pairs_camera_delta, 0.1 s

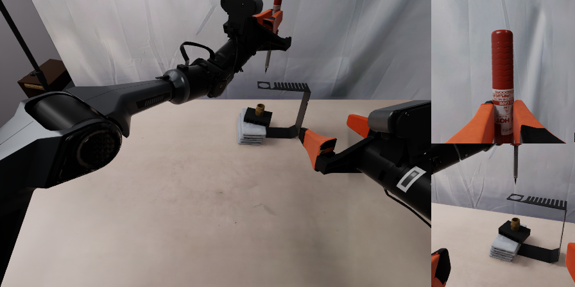R 200 -25 373, -31 -50 81, 95 -23 23, 99. L 130 -285 490, 65 -70 29, 73 48 -48, 16. Camera 493, 0 -71 -71

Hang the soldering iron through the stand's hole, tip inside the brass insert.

R: position x=+0 y=+0 z=+0 grip=+1 | L: position x=+2 y=+5 z=+4 rotation rx=-0.1 ry=-0.1 rz=+0.2 grip=-16
